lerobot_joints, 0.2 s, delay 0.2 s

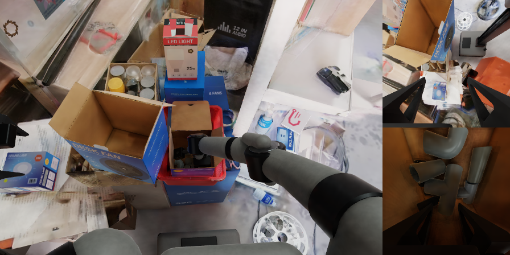R joints -42 -10 -93 -36 13 42 -35, 407 -20 74, -2 -12 -99, 100 -3 -1, 54. L joints -65 115 -68 -104 30 -29 -71, 273 420 522, 18 -41 -89, -98 -6 -17, 89. Camera 44 49 1023, 48 -3 -87, -5 -100 0
{"right_j1.pos": -41.7, "right_j2.pos": -10.1, "right_j3.pos": -93.1, "right_j4.pos": -36.0, "right_j5.pos": 12.7, "right_j6.pos": 42.3, "right_j7.pos": -35.3, "right_grip.pos": 60, "left_j1.pos": -65.1, "left_j2.pos": 115.5, "left_j3.pos": -67.6, "left_j4.pos": -104.0, "left_j5.pos": 29.8, "left_j6.pos": -29.2, "left_j7.pos": -70.6, "left_grip.pos": 99}

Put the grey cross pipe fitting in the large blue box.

{"right_j1.pos": -40.2, "right_j2.pos": -11.8, "right_j3.pos": -92.1, "right_j4.pos": -31.9, "right_j5.pos": 10.5, "right_j6.pos": 40.3, "right_j7.pos": -36.6, "right_grip.pos": 59, "left_j1.pos": -65.1, "left_j2.pos": 115.5, "left_j3.pos": -67.6, "left_j4.pos": -104.0, "left_j5.pos": 29.8, "left_j6.pos": -29.2, "left_j7.pos": -70.6, "left_grip.pos": 99}
